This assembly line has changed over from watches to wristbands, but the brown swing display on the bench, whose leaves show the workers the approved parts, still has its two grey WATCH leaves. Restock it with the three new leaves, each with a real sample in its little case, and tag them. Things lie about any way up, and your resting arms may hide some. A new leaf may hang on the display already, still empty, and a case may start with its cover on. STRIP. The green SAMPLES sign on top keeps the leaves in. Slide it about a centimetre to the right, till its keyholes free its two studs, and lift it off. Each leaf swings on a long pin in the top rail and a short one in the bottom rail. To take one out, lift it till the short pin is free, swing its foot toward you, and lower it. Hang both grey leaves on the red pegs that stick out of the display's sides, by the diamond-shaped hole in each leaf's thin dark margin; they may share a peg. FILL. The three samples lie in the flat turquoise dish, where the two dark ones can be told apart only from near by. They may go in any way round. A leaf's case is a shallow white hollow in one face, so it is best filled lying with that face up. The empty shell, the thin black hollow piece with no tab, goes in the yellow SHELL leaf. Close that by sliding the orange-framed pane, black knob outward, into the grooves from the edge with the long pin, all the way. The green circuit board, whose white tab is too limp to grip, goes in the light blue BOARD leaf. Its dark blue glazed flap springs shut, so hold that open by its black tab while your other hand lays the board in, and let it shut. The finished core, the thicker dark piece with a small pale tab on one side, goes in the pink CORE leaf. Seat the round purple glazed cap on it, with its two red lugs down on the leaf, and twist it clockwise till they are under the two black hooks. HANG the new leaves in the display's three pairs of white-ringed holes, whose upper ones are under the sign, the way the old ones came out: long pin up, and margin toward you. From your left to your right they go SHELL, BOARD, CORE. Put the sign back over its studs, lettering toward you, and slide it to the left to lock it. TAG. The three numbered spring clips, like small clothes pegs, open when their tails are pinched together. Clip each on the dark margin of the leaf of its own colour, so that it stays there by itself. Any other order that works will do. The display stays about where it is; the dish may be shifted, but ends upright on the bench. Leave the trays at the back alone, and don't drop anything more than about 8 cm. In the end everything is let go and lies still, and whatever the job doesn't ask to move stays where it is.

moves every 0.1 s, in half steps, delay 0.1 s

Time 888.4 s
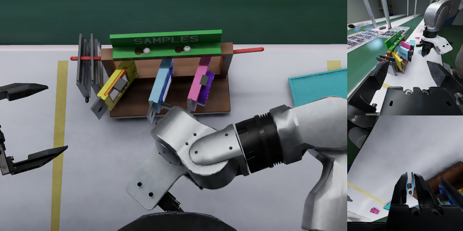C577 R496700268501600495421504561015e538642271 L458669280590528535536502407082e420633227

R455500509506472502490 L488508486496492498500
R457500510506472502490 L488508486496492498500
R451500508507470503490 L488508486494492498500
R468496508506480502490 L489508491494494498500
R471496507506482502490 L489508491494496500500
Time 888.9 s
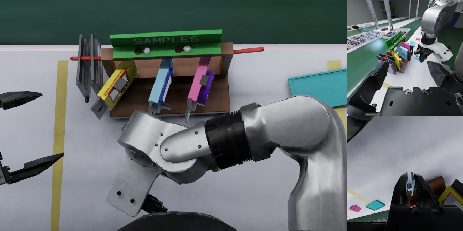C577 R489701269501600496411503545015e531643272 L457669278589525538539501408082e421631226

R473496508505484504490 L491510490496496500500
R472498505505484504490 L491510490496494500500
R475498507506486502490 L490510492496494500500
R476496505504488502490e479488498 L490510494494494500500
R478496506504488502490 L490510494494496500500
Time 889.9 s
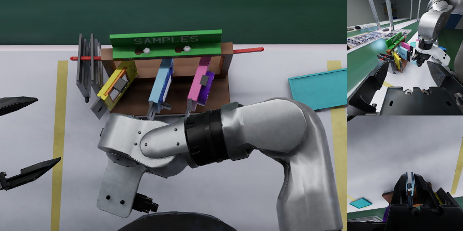C577 R483702270501600498405502531015e526642271 L456669277589524539540501408082e421630226

R490492502 L493510495495496502500
R490494502 L493510497494496500500
R490494502 L495508496
R493494501 L496506498
R496496500 L498504499
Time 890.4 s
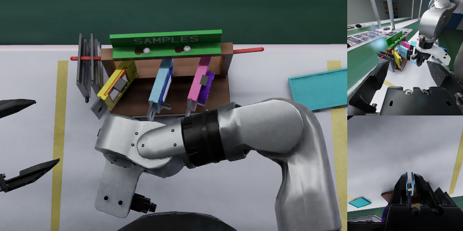C577 R482702270501600499405501530015e525642271 L455670276588525540542499409082e421630226

R496496500
hold
hold
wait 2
R504504506498498499490
R507506514
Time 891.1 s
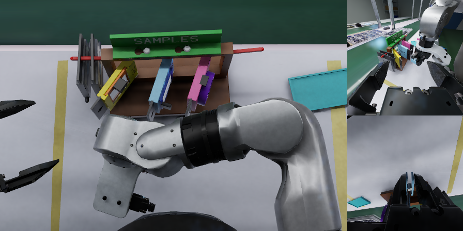C577 R482701270500600499404501530015e525642271 L455670276588526540542499409082e421630226

R508504516
R509504515
R509504515
R509504515
R510504517
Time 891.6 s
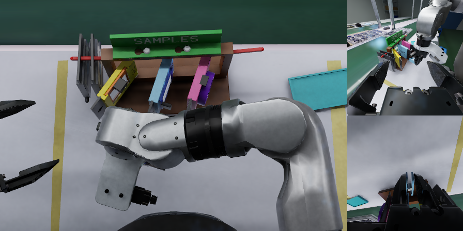C577 R482701273499600499404500529015e526642271 L455670276588525540542498409082e421630226

R509504510
R510504513
R510504517
R513504521
R514502523
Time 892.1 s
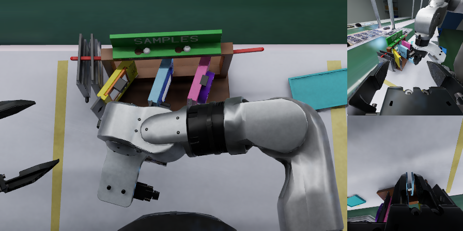C577 R482702274499600497403500525015e526642271 L455670276588525540542498409082e421630226

R514502523503506499490
R514502523505508498490
R514502523505510498490e504490500
R512502522505510498490
R515502521504510495490
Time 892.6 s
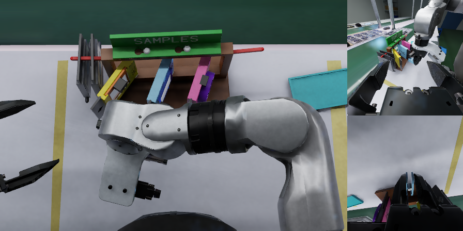C577 R482702274498600497403499523015e526642271 L455670276588525540542498409082e421630226

R515502521503512497490
R514500523503512497490
R514500523505510498490
R514500523505510498490
R514500523505510498490
R514500523506510496490
R515500521506510496490
R515500521506510496490
R512500514505510498490
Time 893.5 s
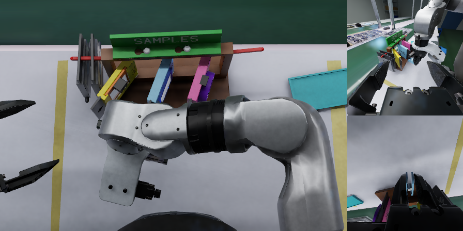C577 R482702274498600497403499523015e526641271 L455670276588525540542498409082e421630226

R508500506505510498490
R506500500503510497490
R506500500503508497490
R503500497
R500500494
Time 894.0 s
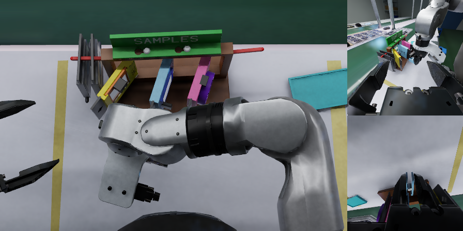C577 R483702273500600499404500528015e526641271 L455670276588525540542498409082e421630226

R499500491
R499500487
R498502484
R499502487
R499500491
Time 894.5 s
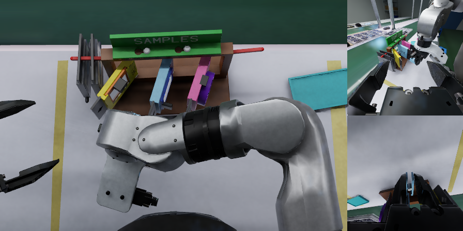C577 R482702272500600500404500529015e525641271 L455670276588525540542498409082e421630226

R500500496
hold
hold
hold
hold
hold
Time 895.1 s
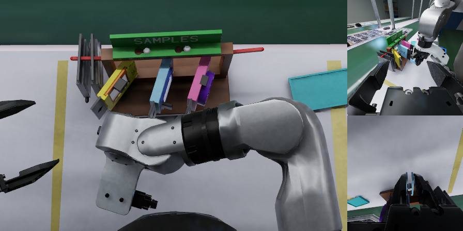C577 R482702271501600500404501529015e525641271 L455670276588525540542498409082e421630226

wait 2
R503500503
R505500504
R506500507
R505500509
R507500514
